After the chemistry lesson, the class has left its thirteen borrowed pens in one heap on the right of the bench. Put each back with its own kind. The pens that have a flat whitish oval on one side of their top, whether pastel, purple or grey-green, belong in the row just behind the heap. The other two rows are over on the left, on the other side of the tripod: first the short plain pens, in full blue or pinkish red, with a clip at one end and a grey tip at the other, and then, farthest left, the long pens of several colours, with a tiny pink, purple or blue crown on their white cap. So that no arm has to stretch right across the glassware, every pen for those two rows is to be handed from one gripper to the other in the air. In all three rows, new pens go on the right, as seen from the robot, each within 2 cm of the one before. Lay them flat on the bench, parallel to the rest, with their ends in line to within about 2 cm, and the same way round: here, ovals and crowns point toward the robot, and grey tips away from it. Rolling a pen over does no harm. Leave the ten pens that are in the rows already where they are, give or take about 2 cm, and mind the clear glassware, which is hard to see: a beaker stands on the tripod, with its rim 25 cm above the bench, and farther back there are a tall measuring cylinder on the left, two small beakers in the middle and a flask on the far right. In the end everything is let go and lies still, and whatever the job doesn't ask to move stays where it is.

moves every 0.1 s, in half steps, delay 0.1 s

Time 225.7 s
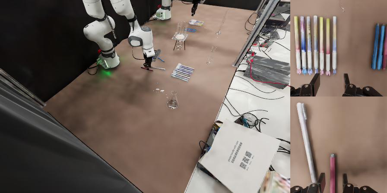C554 R491708473498600501454500411032e430546485 L625686668500600500448500415044e556541720

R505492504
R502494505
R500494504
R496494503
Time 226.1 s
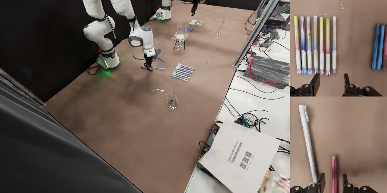C554 R492708474499600500454500411032e430546485 L625686668500600500448500415044e556541720

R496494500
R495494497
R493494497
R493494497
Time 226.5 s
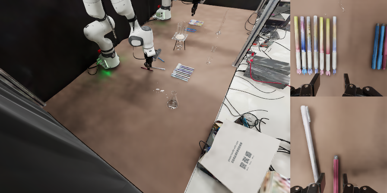C554 R492708474499600500453500412032e430546486 L625686668500600500448500415044e556541720

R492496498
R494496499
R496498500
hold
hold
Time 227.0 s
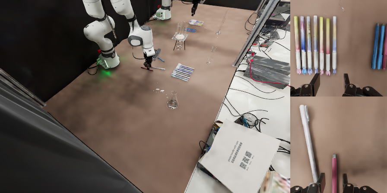C554 R492707474500600499453499412032e429546486 L625686668500600500448500415044e556541720

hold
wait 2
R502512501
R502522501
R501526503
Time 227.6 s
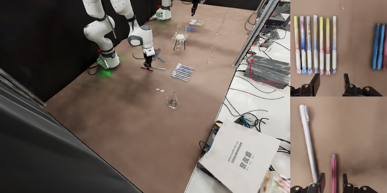C554 R491707473500600498454498411032e429546486 L625686668500600500448500415044e556541720

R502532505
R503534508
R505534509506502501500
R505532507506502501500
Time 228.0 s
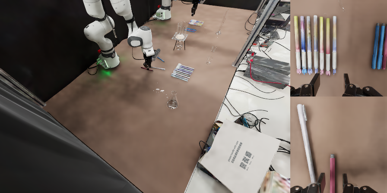C554 R491708473500600497453498412032e430546486 L625686668500600500448500414044e556541720

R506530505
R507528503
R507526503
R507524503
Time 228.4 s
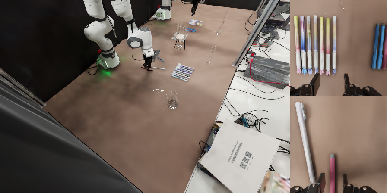C554 R491710473501600498453498412032e432547485 L625686668500600500448500414044e556541720

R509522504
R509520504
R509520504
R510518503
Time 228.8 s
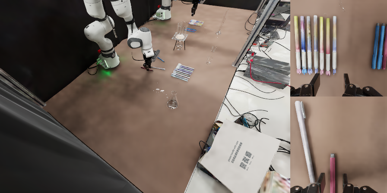C554 R490711474501600498453499412032e433547484 L625686668500600500448500414044e556541720

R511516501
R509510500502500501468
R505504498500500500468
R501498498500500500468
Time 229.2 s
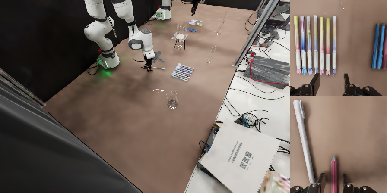C554 R492713474500600500453500412016e435549482 L625686668500600500448500414044e556541720

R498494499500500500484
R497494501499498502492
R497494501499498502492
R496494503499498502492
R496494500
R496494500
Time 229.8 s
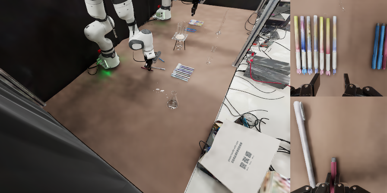C554 R492713474500600500453500412008e436549482 L625686668500600500448500414044e556541720

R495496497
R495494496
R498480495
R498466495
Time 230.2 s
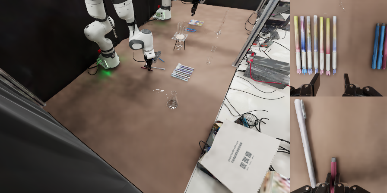C554 R492713475499600500453500412008e435549482 L625686668500600500448500414044e556541720

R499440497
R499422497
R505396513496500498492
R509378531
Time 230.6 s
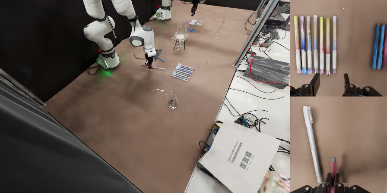C554 R494705476498600502452501412008e428545489 L625686668500600500448500414044e556541720

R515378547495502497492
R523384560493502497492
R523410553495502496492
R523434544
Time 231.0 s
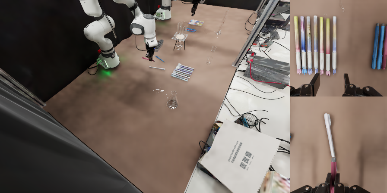C554 R497687485499600500453499412008e415541503 L625686668500600500448500415044e556541720

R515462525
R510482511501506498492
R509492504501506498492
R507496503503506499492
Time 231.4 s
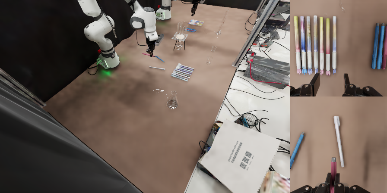C554 R498684487499600499453499412008e410541508 L625686668500600500448500415044e556541720

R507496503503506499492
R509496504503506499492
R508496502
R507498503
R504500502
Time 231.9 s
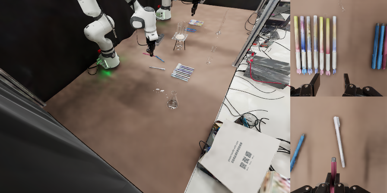C554 R499684487500600499451499413008e410541508 L625686668500600500448500415044e556541720

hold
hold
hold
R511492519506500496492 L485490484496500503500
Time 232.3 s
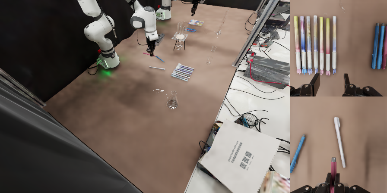C554 R499683487500600500451500413008e410541508 L625686668500600500448500415044e556541720

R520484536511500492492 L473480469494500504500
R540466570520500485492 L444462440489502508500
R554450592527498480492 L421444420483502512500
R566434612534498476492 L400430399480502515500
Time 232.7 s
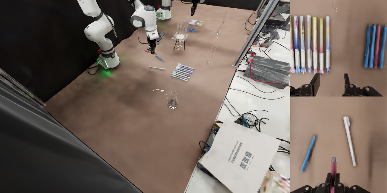C554 R504681496505599510448511415008e409541507 L620683661496600495449494414044e553541723

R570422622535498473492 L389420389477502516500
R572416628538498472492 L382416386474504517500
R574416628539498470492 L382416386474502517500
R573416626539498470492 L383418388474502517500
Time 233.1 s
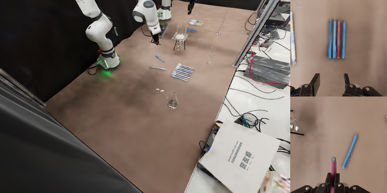C554 R516669518519593531450536422008e406541508 L604671643488597481448477417044e548542732

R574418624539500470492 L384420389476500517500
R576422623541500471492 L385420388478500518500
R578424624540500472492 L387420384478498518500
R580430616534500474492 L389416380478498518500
